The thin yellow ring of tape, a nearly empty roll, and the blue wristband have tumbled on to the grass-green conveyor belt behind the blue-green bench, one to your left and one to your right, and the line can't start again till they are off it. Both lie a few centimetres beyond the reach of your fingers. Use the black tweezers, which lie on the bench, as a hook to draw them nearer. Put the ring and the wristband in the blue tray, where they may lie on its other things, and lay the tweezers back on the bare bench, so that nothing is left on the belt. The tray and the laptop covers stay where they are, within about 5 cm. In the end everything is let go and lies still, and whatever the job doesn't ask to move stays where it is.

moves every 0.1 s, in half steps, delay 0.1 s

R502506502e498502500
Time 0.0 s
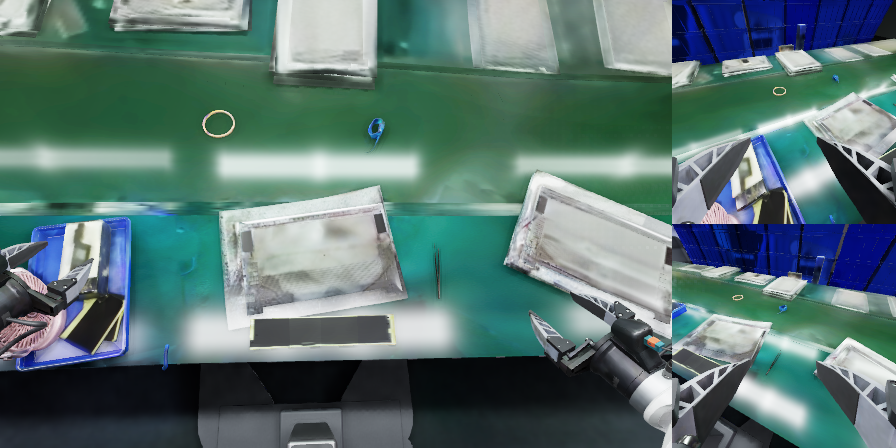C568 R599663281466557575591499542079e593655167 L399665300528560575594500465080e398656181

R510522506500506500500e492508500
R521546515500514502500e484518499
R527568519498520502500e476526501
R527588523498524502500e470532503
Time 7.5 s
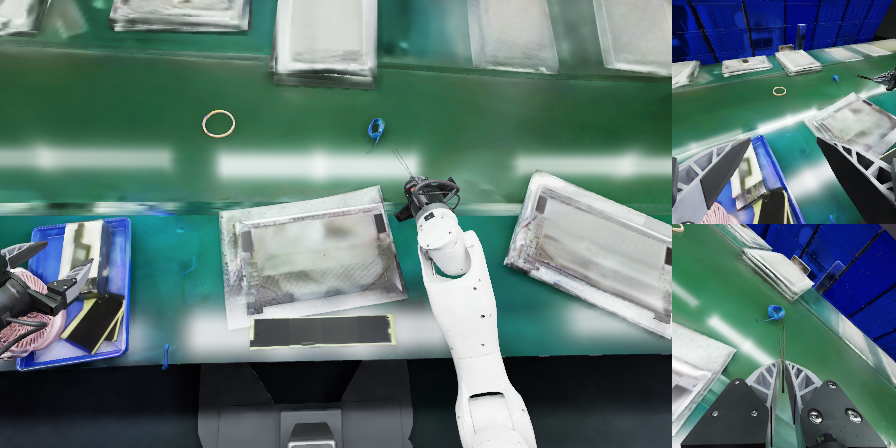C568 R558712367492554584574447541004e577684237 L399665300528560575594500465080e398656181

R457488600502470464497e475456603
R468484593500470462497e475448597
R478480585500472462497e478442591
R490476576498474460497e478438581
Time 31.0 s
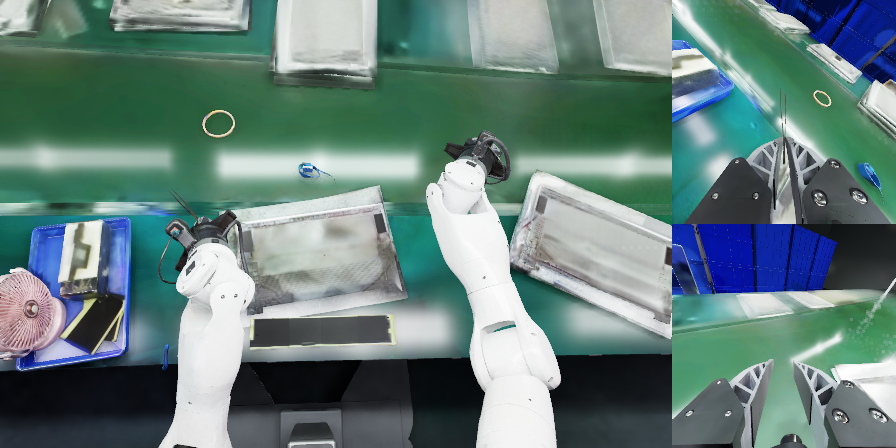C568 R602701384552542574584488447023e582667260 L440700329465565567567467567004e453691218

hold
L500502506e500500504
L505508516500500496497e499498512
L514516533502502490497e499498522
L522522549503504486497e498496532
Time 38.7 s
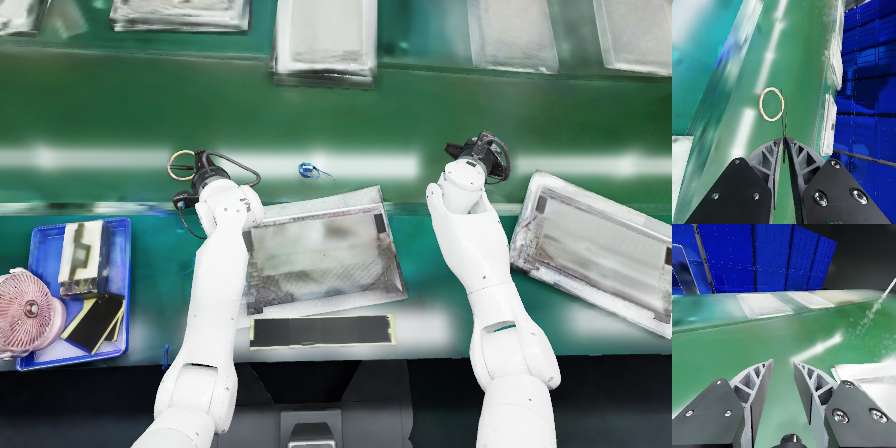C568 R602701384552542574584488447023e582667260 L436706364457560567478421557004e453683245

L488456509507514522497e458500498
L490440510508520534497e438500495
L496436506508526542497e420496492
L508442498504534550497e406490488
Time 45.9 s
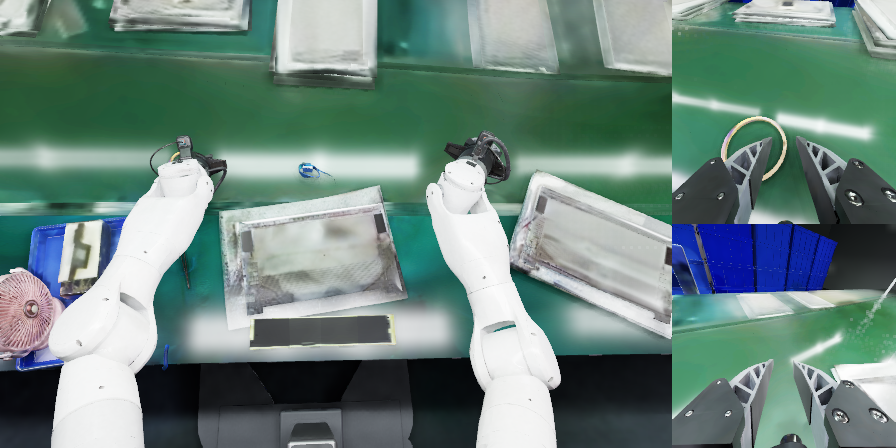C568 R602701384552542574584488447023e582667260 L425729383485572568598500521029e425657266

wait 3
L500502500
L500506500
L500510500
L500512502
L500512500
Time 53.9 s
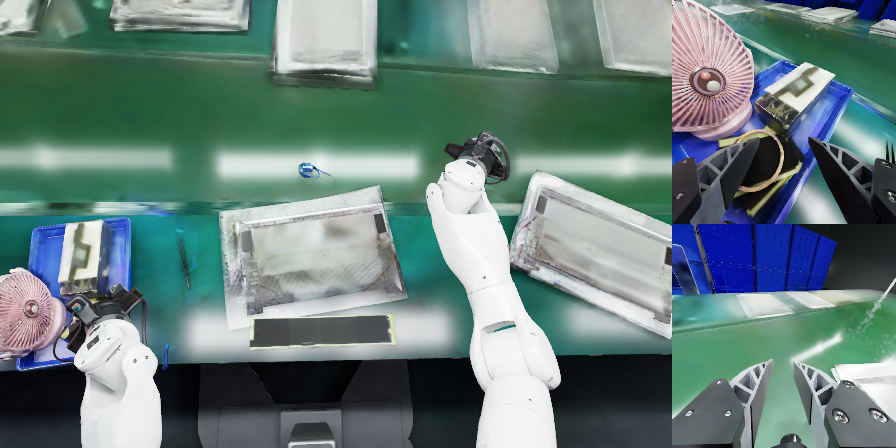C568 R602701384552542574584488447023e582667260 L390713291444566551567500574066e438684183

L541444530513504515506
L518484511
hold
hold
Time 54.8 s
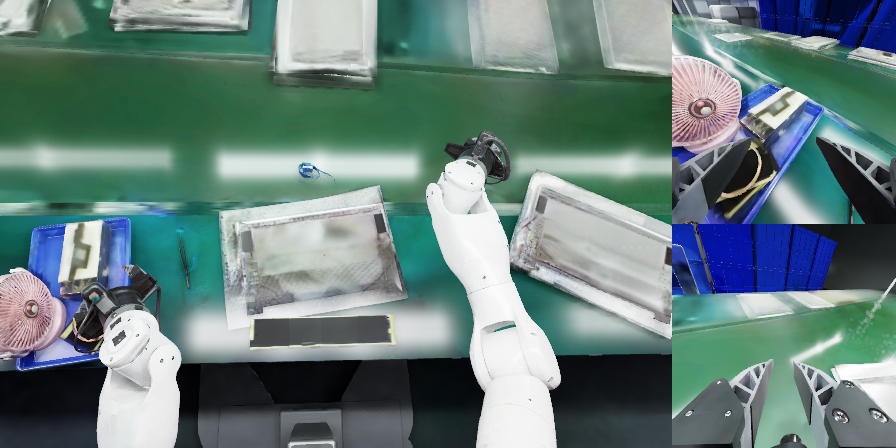C568 R602701384552542574584488447023e582667260 L402707301446559560572496569079e437686189

L640552625503536476500e502524584
L674548640503544476500e503522600
L697538645501550478500e503516616
L714526642501556482500e504506628
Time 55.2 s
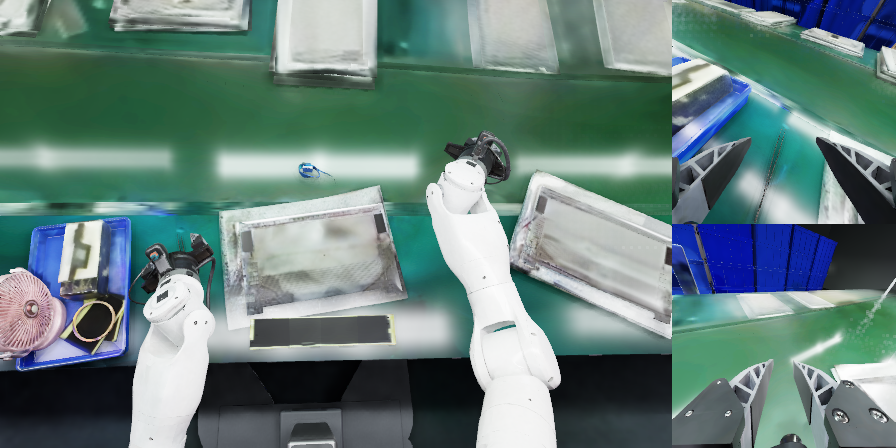C568 R602701384552542574584488447023e582667260 L430716324472565571586484549079e437689204

L716514630501558488500e504494634
L707506612500556496500e503480638
L686502595498554504500e504466636
L650500581497550512500e502454630
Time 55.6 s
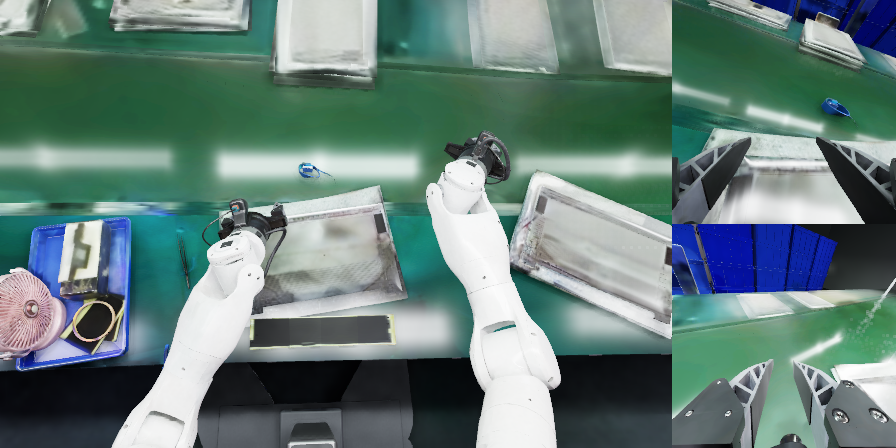C568 R602701384552542574584488447023e582667260 L473720348507566574597477512079e438687230

L613498573499542516500e502444620
L575500566499534520500e501438606
L539498562499526522500e502436592
L511494557501520522500e502440576
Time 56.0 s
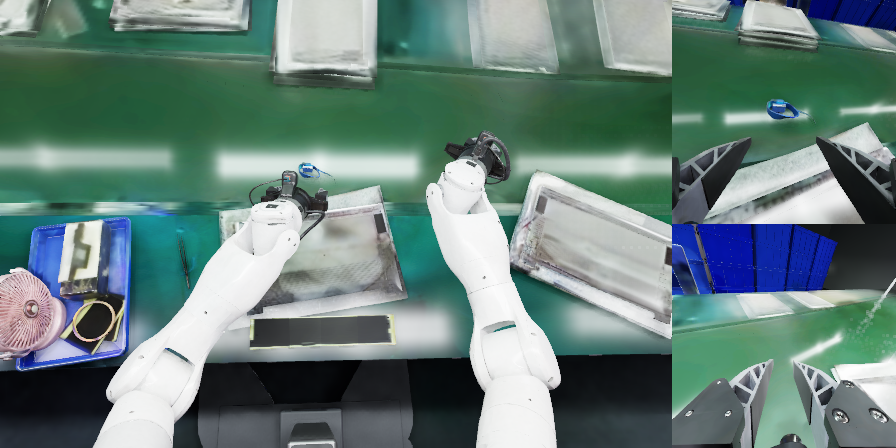C568 R602701384552542574584488447023e582667260 L494721362520569569598487484079e438677252

L496490550501514520500e501446558
L488492537499508516500e502458542
L487494525500504510500e501474526
L496496510e502490510
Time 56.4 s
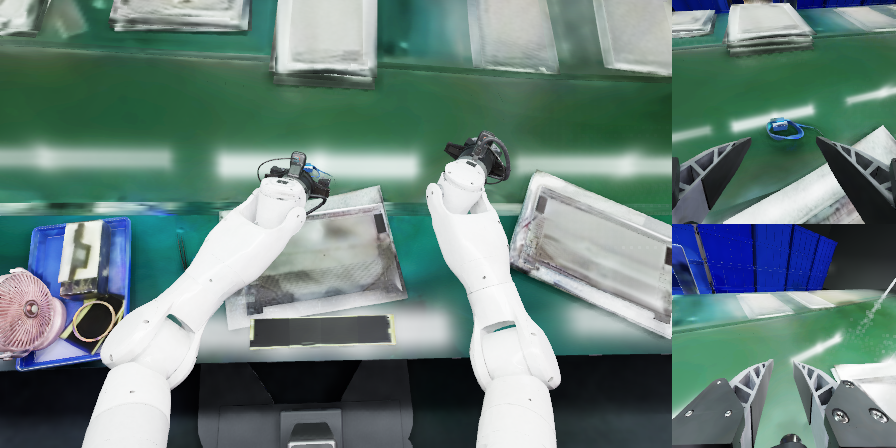C568 R602701384552542574584488447023e582667260 L494719370518572567597499476079e438668263

hold
hold
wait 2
L504508504e508498502
L511526515e522494511
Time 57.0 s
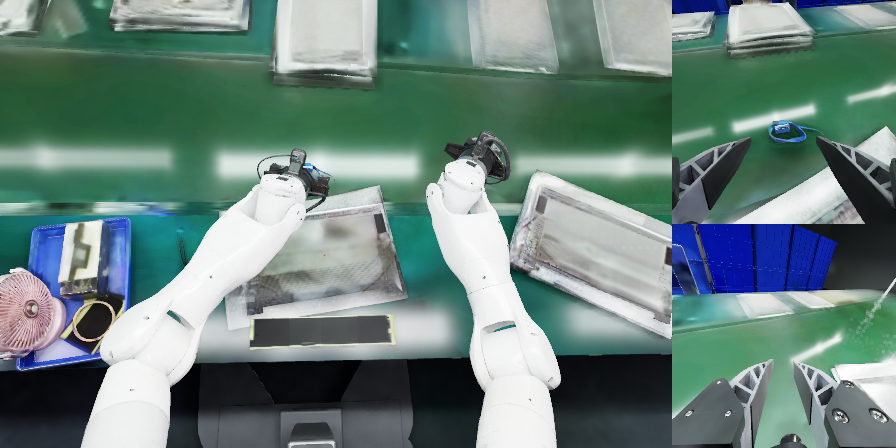C568 R602701384552542574584488447023e582667260 L493719371517572567597500475079e439666264

L517544527498500498500e539486520
L516554533e551480524
L506550534500500502500e553476525
L501538530502500504500e545478520
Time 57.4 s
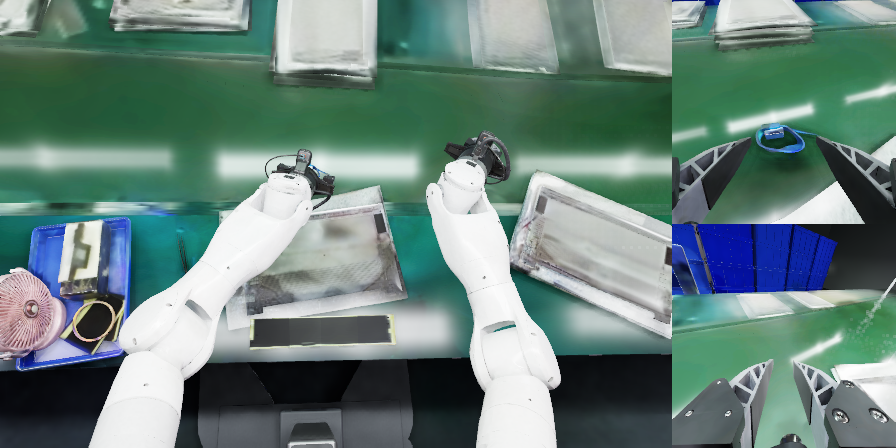C568 R602701384552542574584488447023e582667260 L497729377519572566597498474079e447664268

L495520520e529484513
L496506510e512492507
L498500504
hold
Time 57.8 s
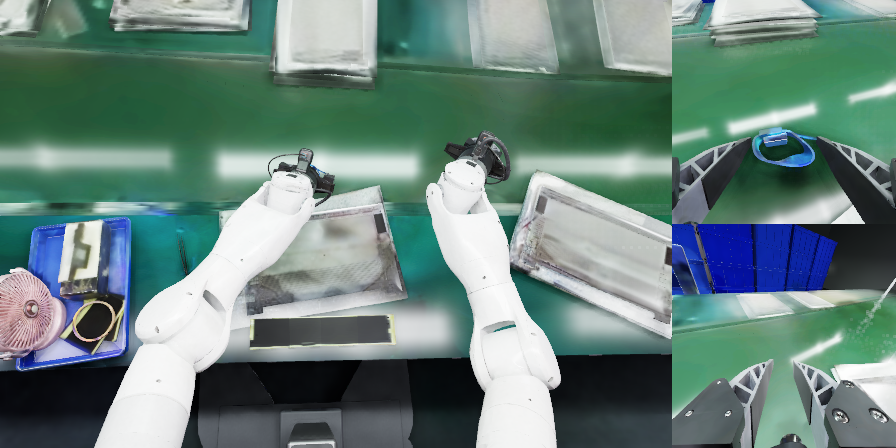C568 R602701384552542574584488447023e582667260 L497732379518572567597500475079e451661270

hold
hold
L500500500502500500460
L500500500502500500460
L498502500500500502460
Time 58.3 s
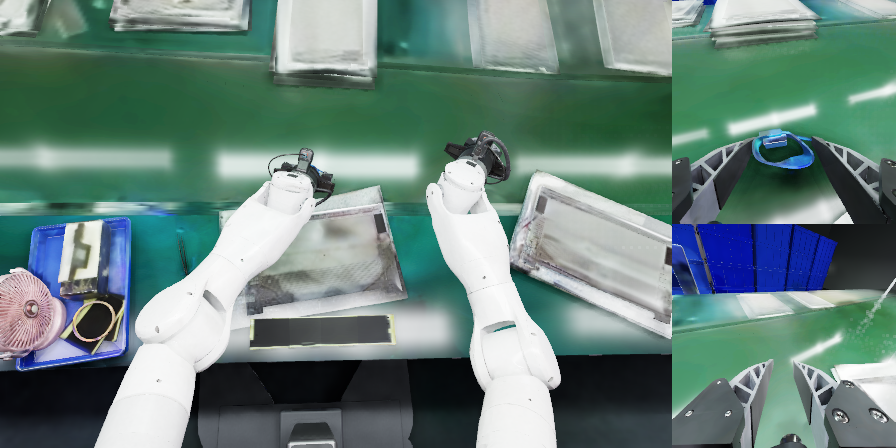C568 R602701384552542574584488447023e582667260 L497731380518571568597500474059e451661270

L496504498500500502460
L496472498500500500460
L498442498500500500460
L481416485502486498490
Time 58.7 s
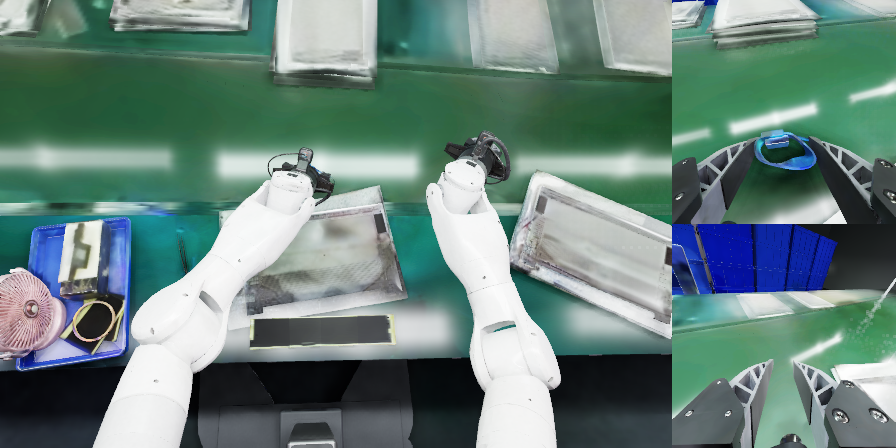C568 R602701384552542574584488447023e582667260 L496729379517572567597501475059e449662269

L459406468506472500490
L450410456506466498490
L454412450504466496490
L475446471504482496490
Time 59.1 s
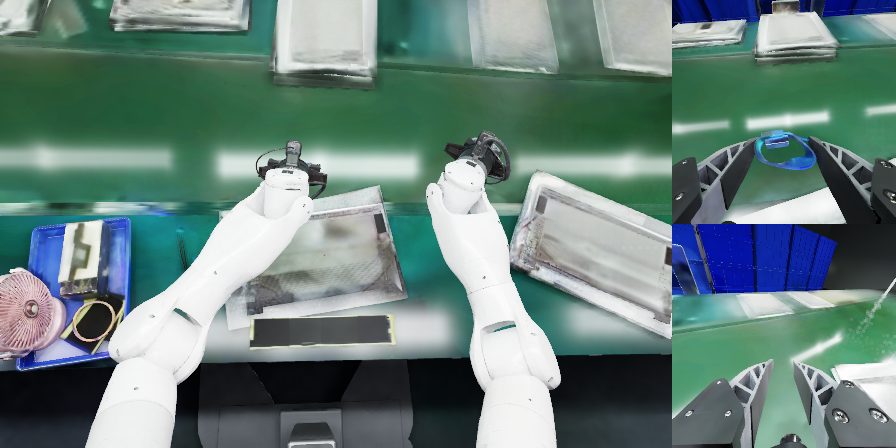C568 R602701384552542574584488447023e582667260 L485709371499570571600503498059e441667264

L498482492
hold
hold
hold
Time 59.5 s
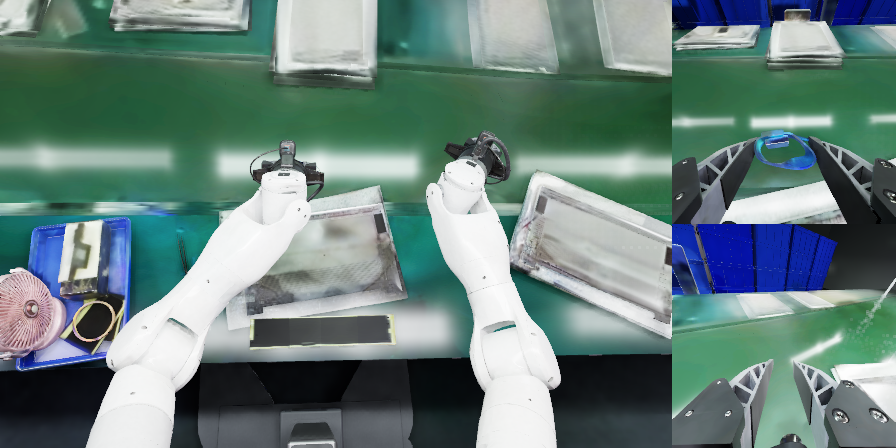C568 R602701384552542574584488447023e582667260 L485707370499570572600501500059e440669262

L500500498500498498490e502502498
L500504490498498494490e501512488
L501510478499496486490e501526472
L500516466499494480490e502540456
L488520455497490476490e501548440
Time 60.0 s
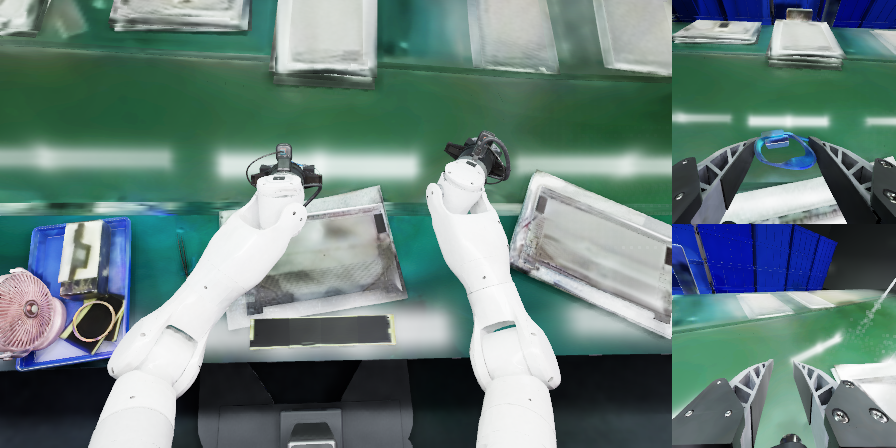C568 R602701384552542574584488447023e582667260 L485708366503570571600493503059e440674256

L468522448497486474490e501554426
L443522443499480474490e500556412
L413526434499474474490e501554398
L381528424499468480490e499548386
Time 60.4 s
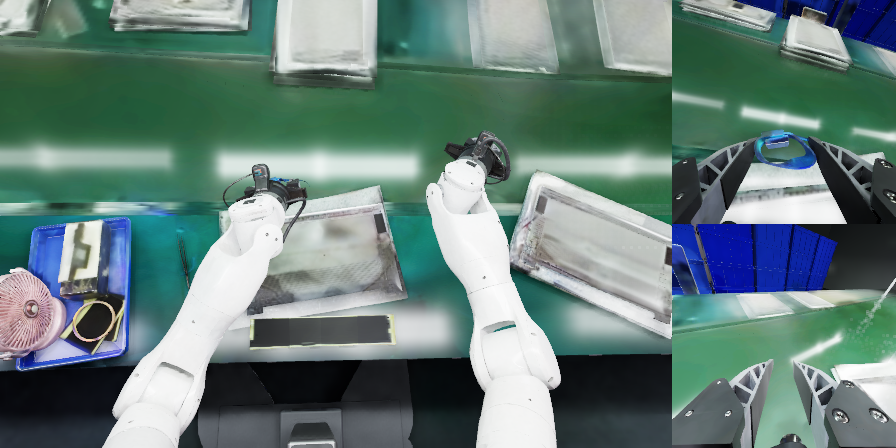C568 R602701384552542574584488447023e582667260 L476712357506569572597478513059e440683243

L350530413501462486490e500540376
L327526396500458492490e500528370
L307522379498456500490e500516366
L300510364498456510490e500504368
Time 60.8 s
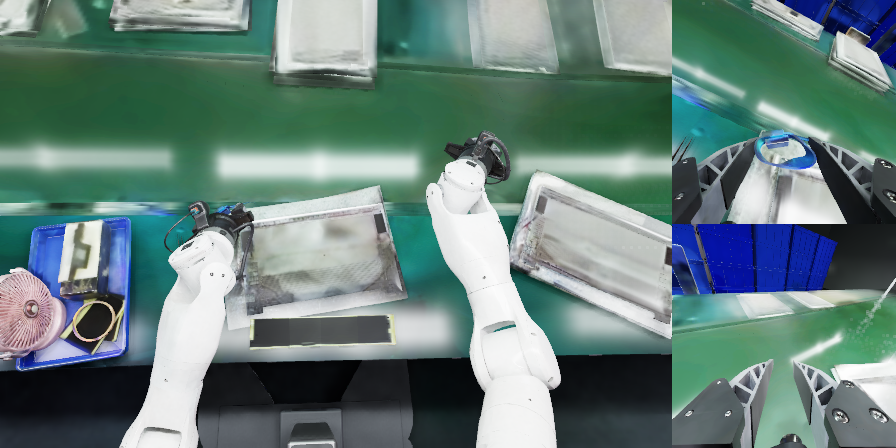C568 R602701384552542574584488447023e582667260 L445716339492569572588470537059e439690219

L301496350497458518490e498492368
L313480345497462522490e498480374
L331466348497466526490e499472384
L355454357495472528490e499468400
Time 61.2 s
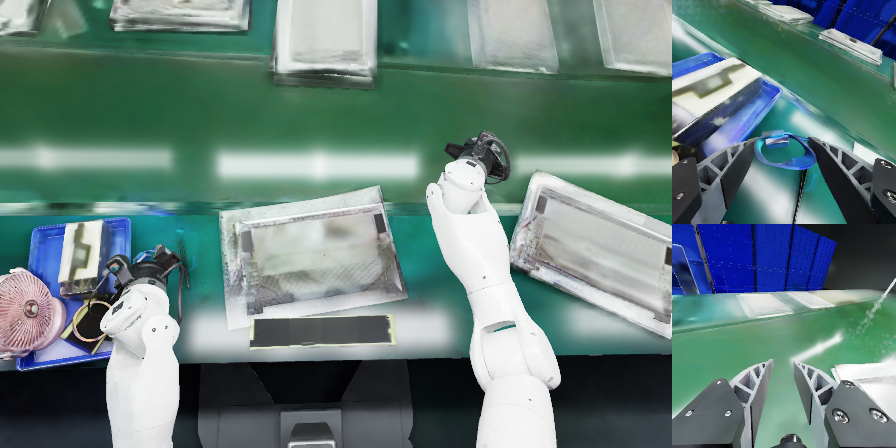C568 R602701384552542574584488447023e582667260 L403713307460566564576484563059e439687192

L380446374495478528490e500466414
L409448398495484524490e499468434
L437458425495488518490e500476452
L464472454495492512490e501484472
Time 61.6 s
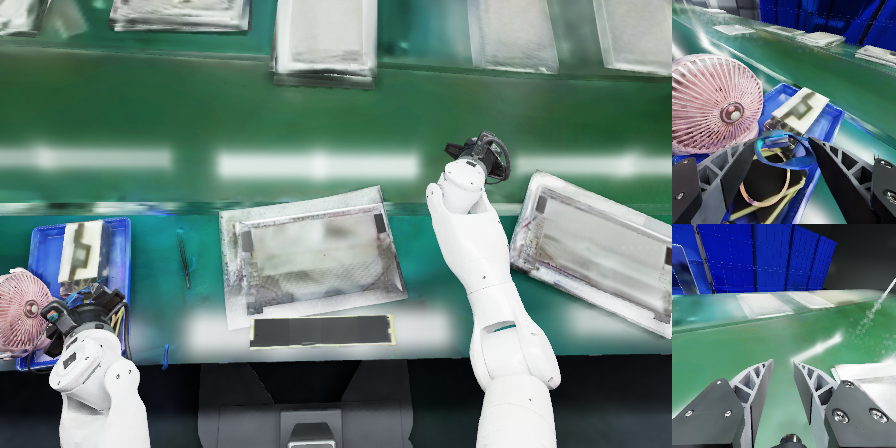C568 R602701384552542574584488447023e582667260 L383703286443560556569498572059e439682178

L485488481498496506490e500494490
L496498496
hold
hold
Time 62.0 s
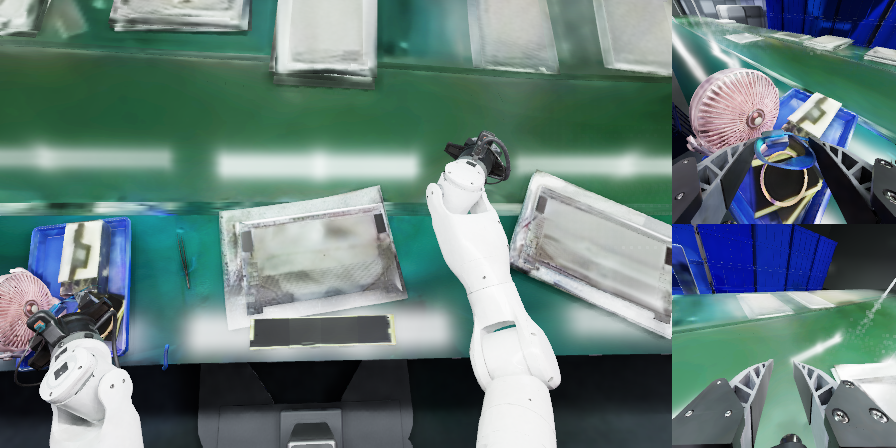C568 R602701384552542574584488447023e582667260 L381701284440559555568500574059e438681176

hold
L500530498496500494490e498500500
L500592496487502483490e492502506
L502640490479500477490e487504511
L503620488483500481490e487504513
L502556496492500492490e494502508
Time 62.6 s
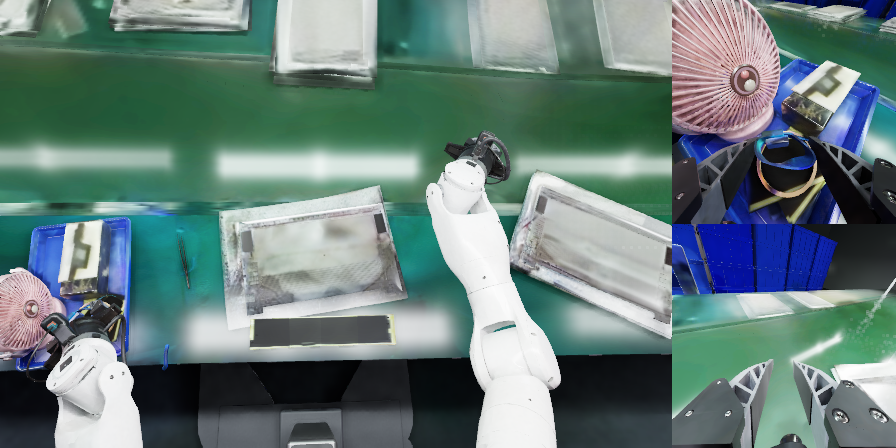C568 R602701384552542574584488447023e582667260 L382720282447570549568500573059e437681177

L500512502
L502498504
hold
hold
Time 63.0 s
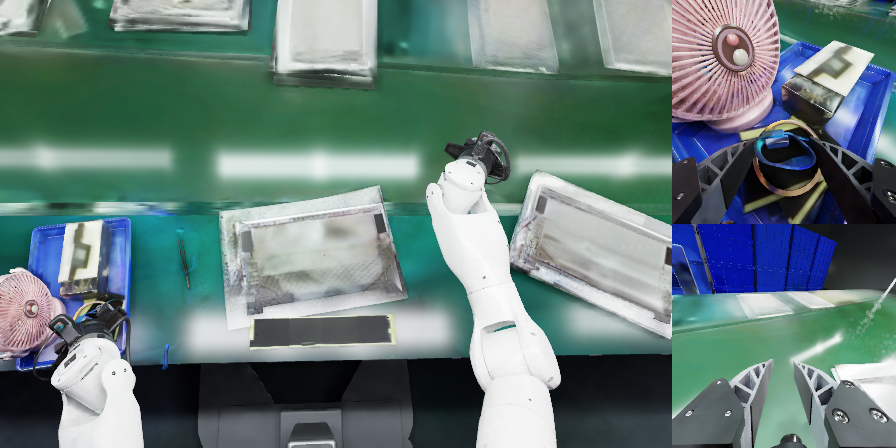C568 R602701384552542574584488447023e582667260 L382724282449572547568500573059e437681177

hold
L500498502500500500514
L500496502500500500514
L508474496500500500512
L513452489e491490486
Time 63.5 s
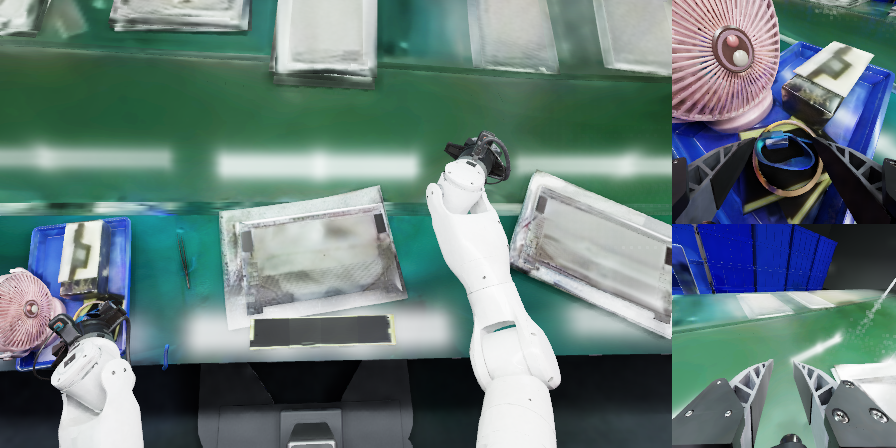C568 R602701384552542574584488447023e582667260 L382723282449572547568500574070e436681177

L510428498508500506500e483484481
L502414508513502517500
L513410527515500519500
L524410537515500519500
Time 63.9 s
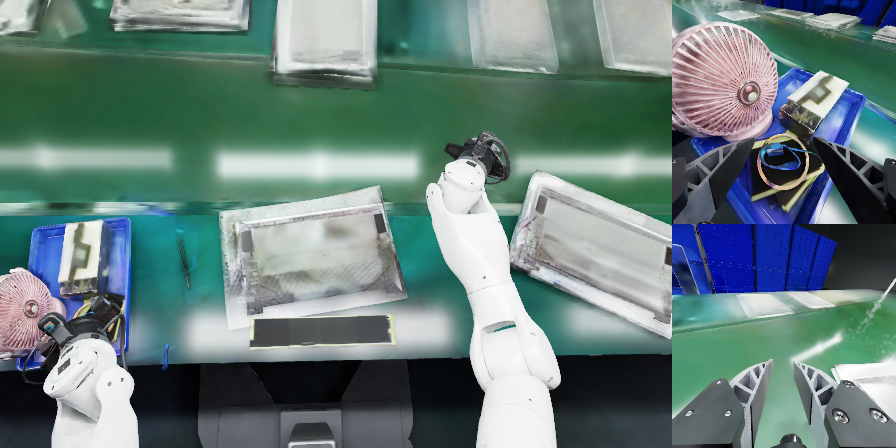C568 R602701384552542574584488447023e582667260 L384707283442564551567501574071e434679176

L523444531512502509500e489506516
L509480512e488498503
hold
hold
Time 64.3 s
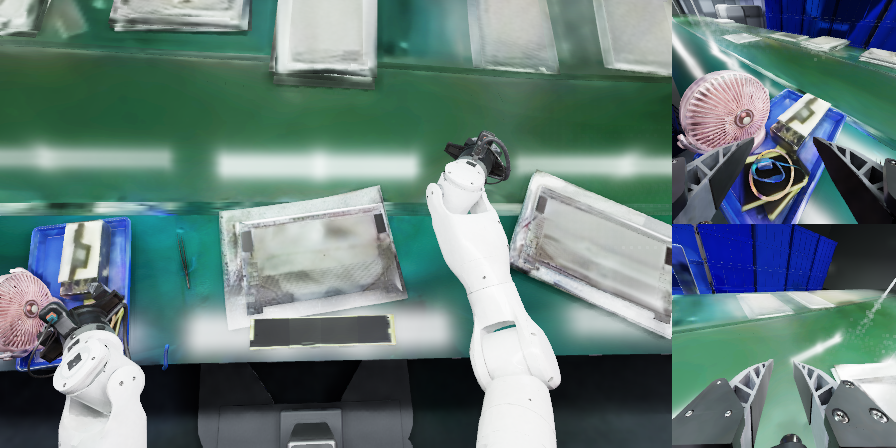C568 R602701384552542574584488447023e582667260 L386699287441559555568500574071e433680178

hold
hold
hold
hold
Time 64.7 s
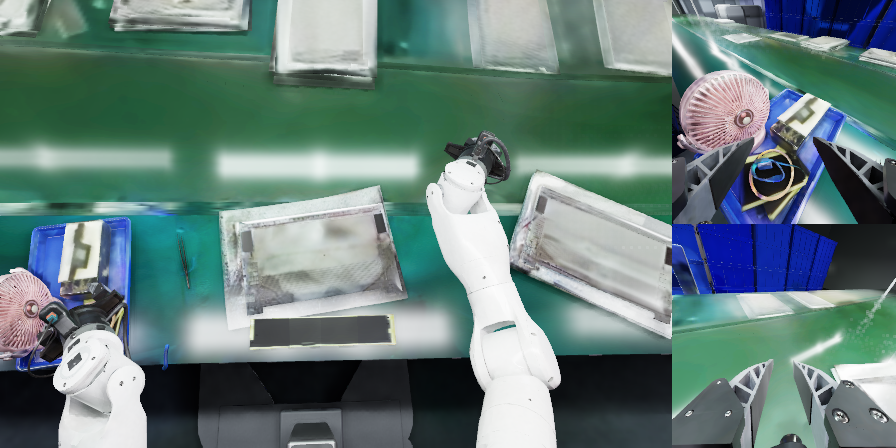C568 R602701384552542574584488447023e582667260 L387699287441559555568500573071e433680178

hold
hold
hold
hold
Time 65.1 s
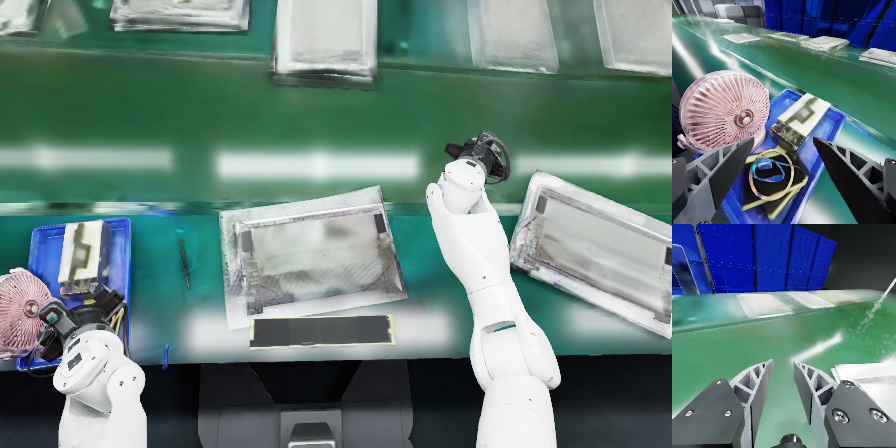C568 R602701384552542574584488447023e582667260 L387699287441559555568500573071e433680178

hold
hold
hold
hold
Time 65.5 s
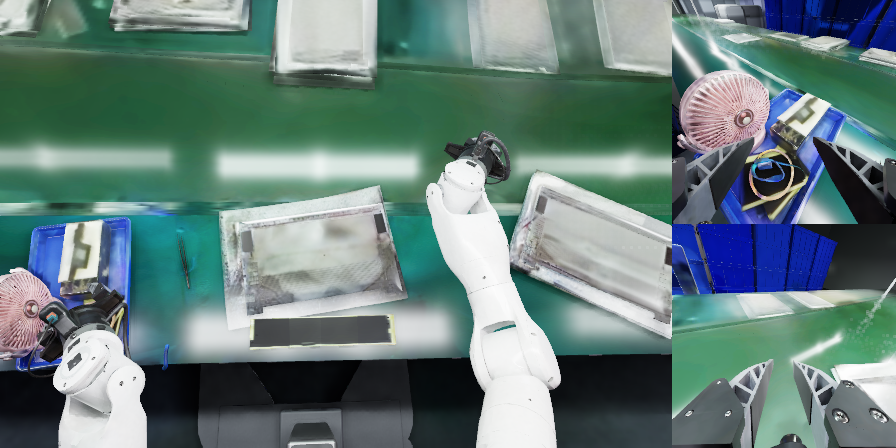C568 R602701384552542574584488447023e582667260 L387699287441559555568500573071e433680178

done
